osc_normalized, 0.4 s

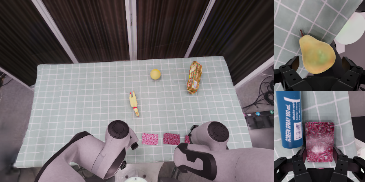R 302 -269 25, 1 0 -100, -99 13 -1, 53. L 210 103 63, -23 14 -96, -80 -59 11, 85. Camera 198 -12 915, 38 3 -92, 5 -100 -1

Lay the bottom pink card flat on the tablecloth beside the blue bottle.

[0.003, -0.003, -0.001, 0.000, 0.000, 0.000, -0.25, -0.019, 0.015, -0.082, 0.000, 0.000, 0.000, -1.00]
